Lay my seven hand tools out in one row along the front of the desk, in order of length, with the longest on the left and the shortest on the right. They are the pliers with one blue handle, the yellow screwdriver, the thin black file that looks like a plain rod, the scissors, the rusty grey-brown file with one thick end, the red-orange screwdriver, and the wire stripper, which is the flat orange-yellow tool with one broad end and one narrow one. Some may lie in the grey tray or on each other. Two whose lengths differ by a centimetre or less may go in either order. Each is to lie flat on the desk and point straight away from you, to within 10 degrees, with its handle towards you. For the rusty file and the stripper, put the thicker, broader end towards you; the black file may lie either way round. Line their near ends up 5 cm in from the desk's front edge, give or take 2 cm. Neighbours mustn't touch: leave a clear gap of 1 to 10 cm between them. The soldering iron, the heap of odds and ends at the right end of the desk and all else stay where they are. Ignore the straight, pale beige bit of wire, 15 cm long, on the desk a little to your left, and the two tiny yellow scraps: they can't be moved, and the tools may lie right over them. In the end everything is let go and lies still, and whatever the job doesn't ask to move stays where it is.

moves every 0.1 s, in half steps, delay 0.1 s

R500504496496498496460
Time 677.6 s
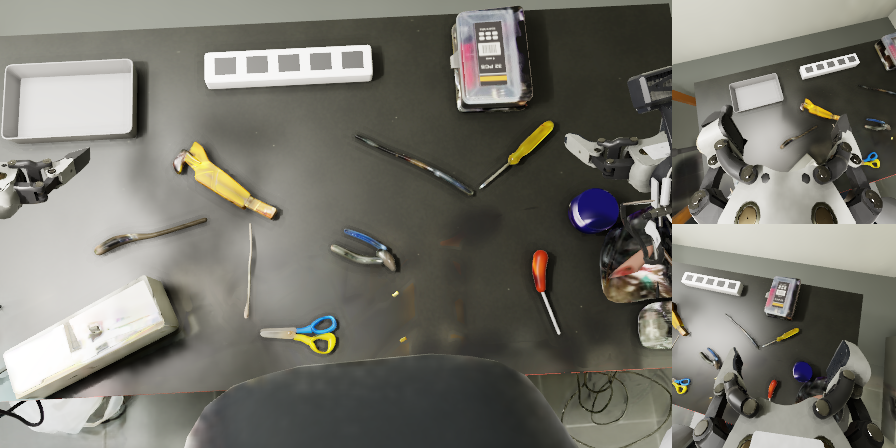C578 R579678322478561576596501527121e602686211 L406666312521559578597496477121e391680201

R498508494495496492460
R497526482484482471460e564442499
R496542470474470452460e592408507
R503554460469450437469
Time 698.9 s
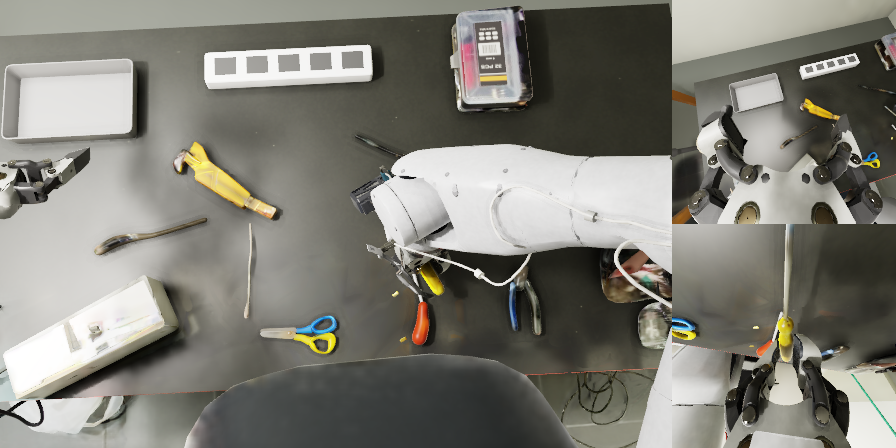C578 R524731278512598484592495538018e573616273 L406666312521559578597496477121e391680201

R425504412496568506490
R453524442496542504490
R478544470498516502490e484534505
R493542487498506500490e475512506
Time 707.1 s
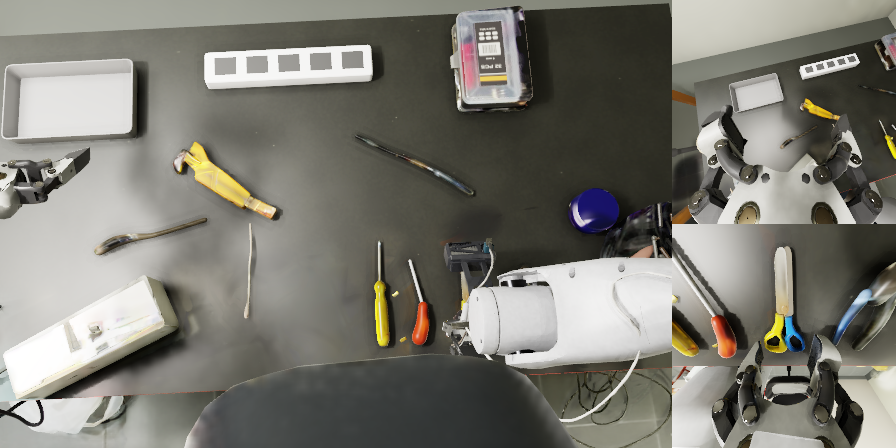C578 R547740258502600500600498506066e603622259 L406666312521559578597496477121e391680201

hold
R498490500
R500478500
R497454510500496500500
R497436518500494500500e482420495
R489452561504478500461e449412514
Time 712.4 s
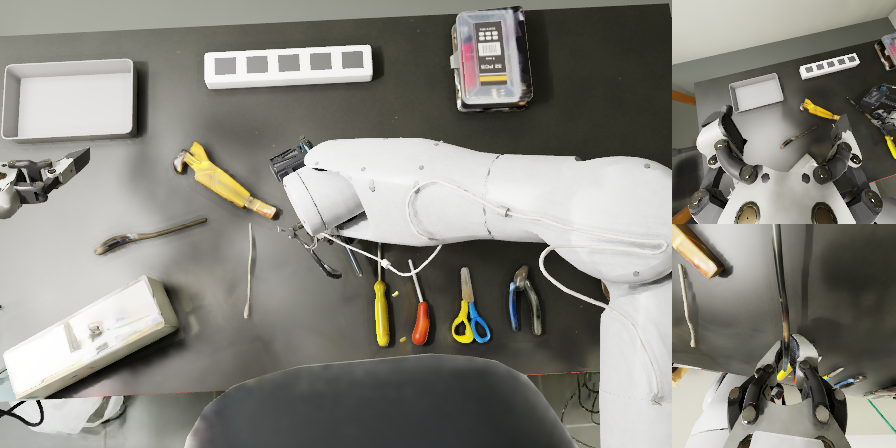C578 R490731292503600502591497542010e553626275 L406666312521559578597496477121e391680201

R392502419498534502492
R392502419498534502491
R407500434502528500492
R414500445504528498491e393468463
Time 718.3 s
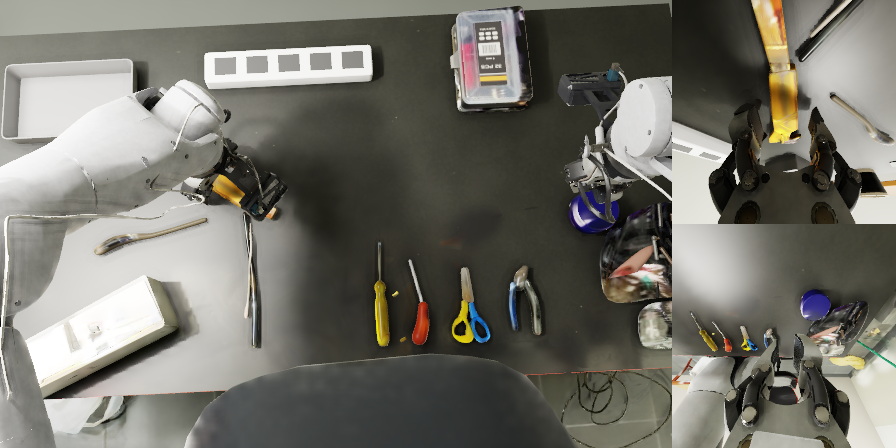C578 R580703305502600500600498508020e602592247 L447736317499600500439500421061e420619268

L500506498498502502460
L500504498500502502460e520492504
L498502498500500500460e520490504
L496502496500500500460
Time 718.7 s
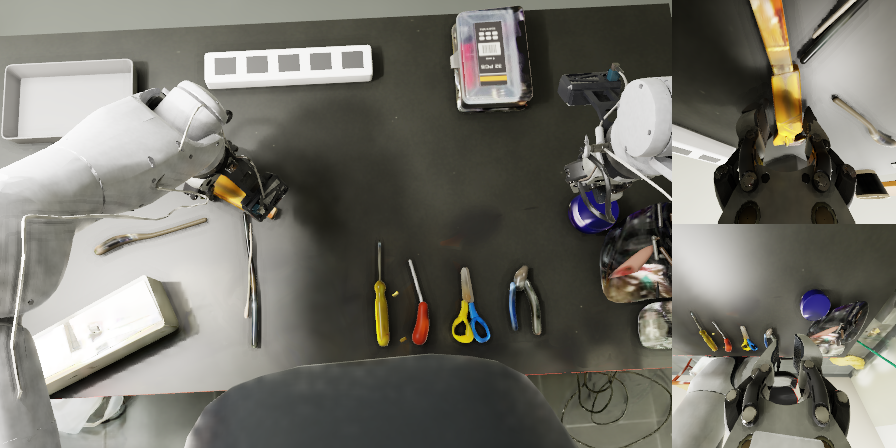C578 R580703305502600500600498508020e602592247 L448737317499600501438500421044e422618268

L496492496498500502460
L498482496498500502460
L502460502
L502444502
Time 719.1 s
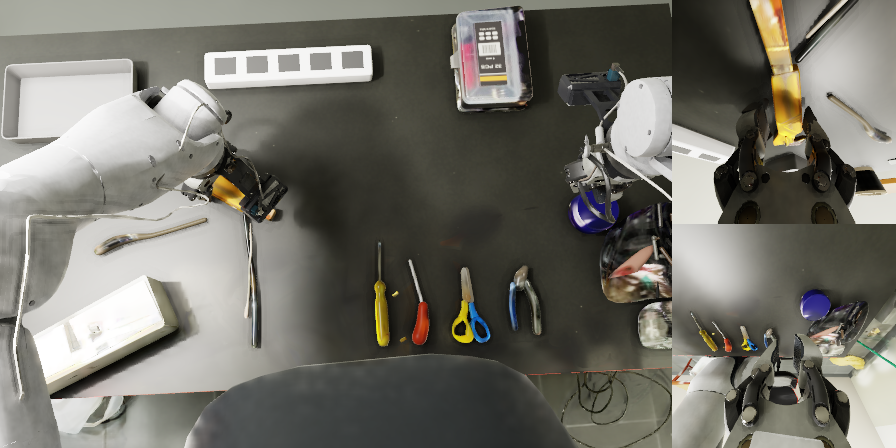C578 R580703305502600500600498508020e602592247 L447733316498600499438498421044e422615268

L500460506
L500482504e516474499
L500494498e518484501
L496496502
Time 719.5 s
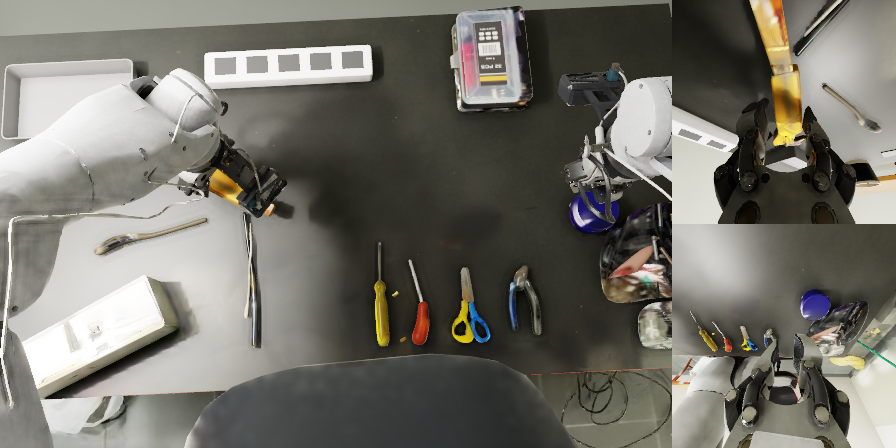C578 R580703305502600500600498508020e602592247 L448728316499600500439499421044e422611267

hold
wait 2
L502500496500492500490
L509498491502484500490
L523498468500454500490
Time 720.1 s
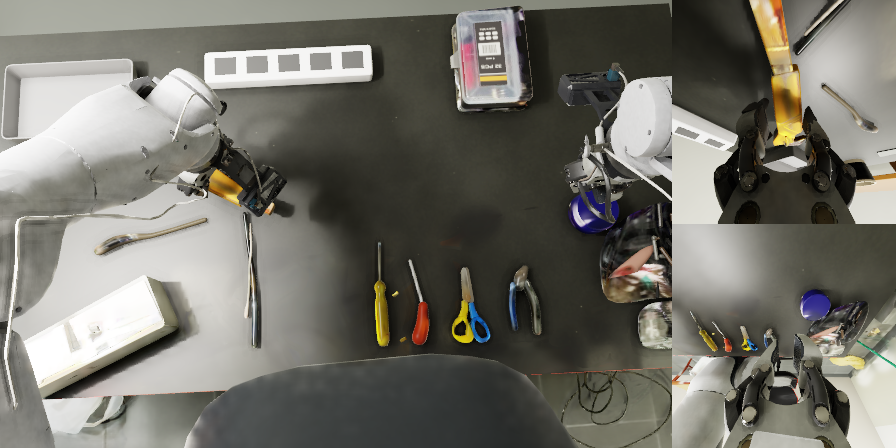C578 R580703305502600500600498508020e602592247 L448728316498600500443499418044e423609267

L536498449500428498490
L546498433500412498490
L548498426498404500490
L548498422496400500490
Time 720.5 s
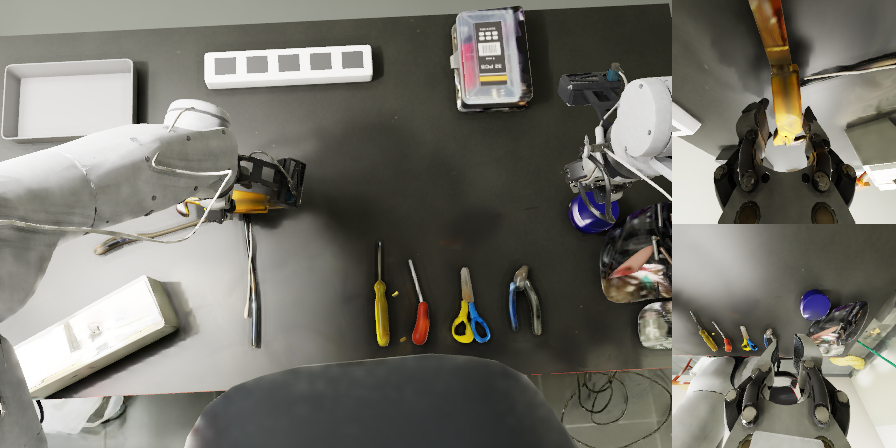C578 R580703305502600500600498508020e602592247 L455728307499600500495500400044e422607266

L548498422496404500490e464512495
L548498422498404498490e452526494
L555500416496402494490
L553500416496404498490
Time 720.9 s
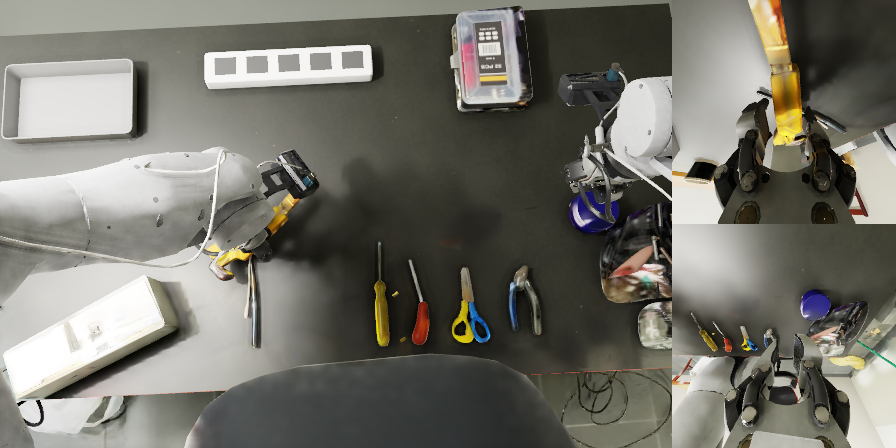C578 R580703305502600500600498508020e602592247 L465728291499600500573500432044e416610265

L554500422496404498490
L552502426496414496490e452586492
L546504431496424496490e468576495
L534524451496452494490
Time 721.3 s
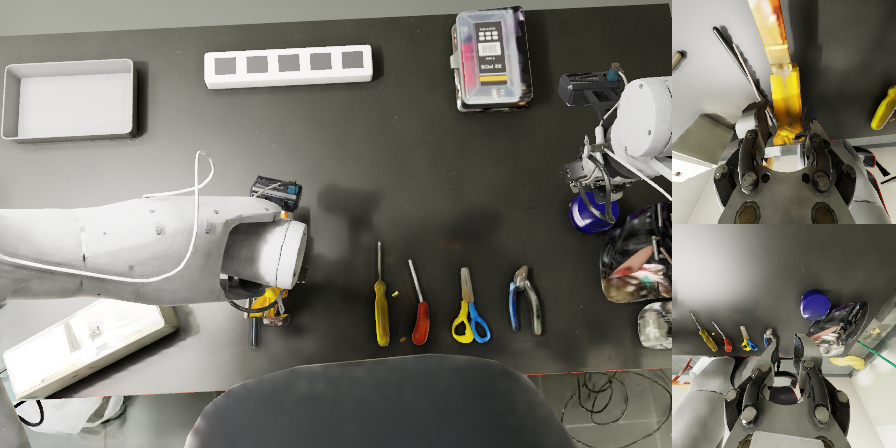C578 R580703305502600500600498508020e602592247 L473728277501600499600499491044e410621265

L516542473498478498490
L505540486498490500490e519518508
L500530494e527494510
L496518500
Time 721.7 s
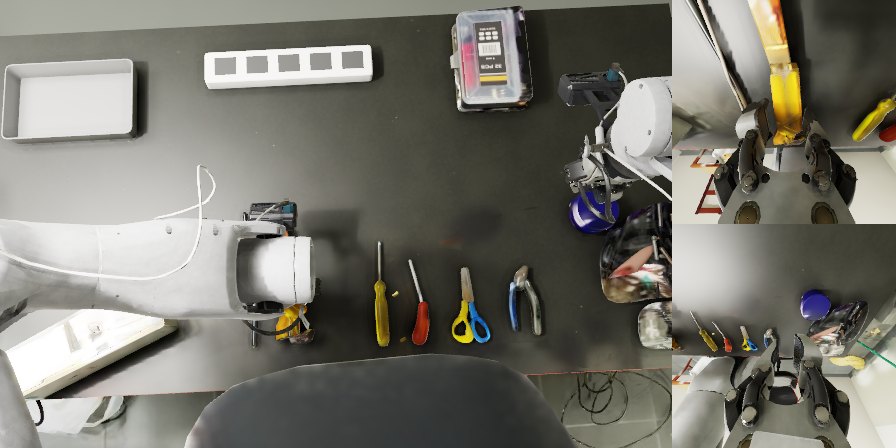C578 R580703305502600500600498508020e602592247 L476735274502600499600498501044e411628265

L496510500
L500504500500500500514
L498504498498500500513e527470510
L498502498498500502511e527468510
